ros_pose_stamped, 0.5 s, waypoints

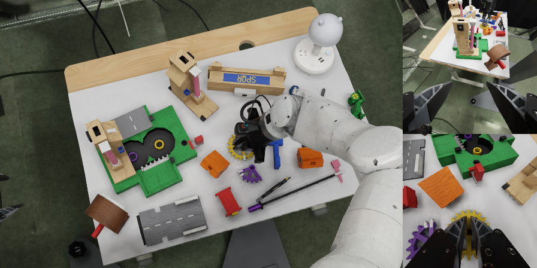R 411 -231 44, 8 49 -87, 99 -16 0, 7. L 389 328 222, 15 -61 -78, -97 -25 1, 69. Camera 83 -37 1230, 31 -8 -95, -26 -96 0
right_pose: {position: {x: 0.4113, y: -0.2313, z: 0.0438}, orientation: {x: -0.738, y: -0.625, z: -0.194, w: 0.167}}
right_gripper: {position: 0.0073}
left_pose: {position: {x: 0.3891, y: 0.3279, z: 0.2223}, orientation: {x: 0.746, y: -0.579, z: 0.259, w: 0.206}}
left_gripper: {position: 0.0693}

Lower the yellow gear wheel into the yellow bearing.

right_pose: {position: {x: 0.4122, y: -0.2273, z: 0.0765}, orientation: {x: -0.745, y: -0.616, z: -0.196, w: 0.164}}
right_gripper: {position: 0.0000}
left_pose: {position: {x: 0.3894, y: 0.3275, z: 0.2217}, orientation: {x: 0.745, y: -0.579, z: 0.260, w: 0.206}}
left_gripper: {position: 0.0698}
